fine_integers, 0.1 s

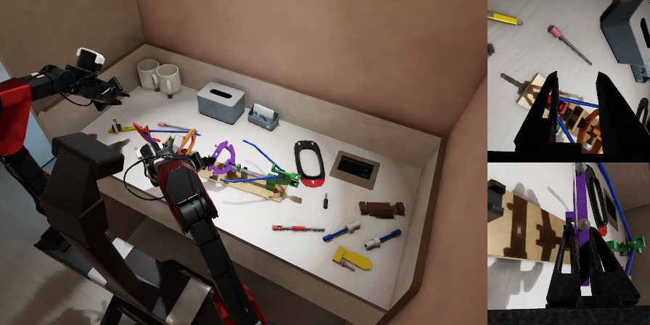R 348 16 93, 89 -32 -32, 9 -56 83, 8. L 346 343 199, 70 4 -71, 62 -52 59, 30. Camera -192 -428 854, 57 35 -74, 52 -85 0
34827,1553,9330,19457,7222,11411,783,34586,34323,19917,22757,13083,9612,2955

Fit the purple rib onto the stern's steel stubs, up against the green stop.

35051,842,9174,19538,7180,11342,0,34584,34314,19924,22756,13083,9612,2968
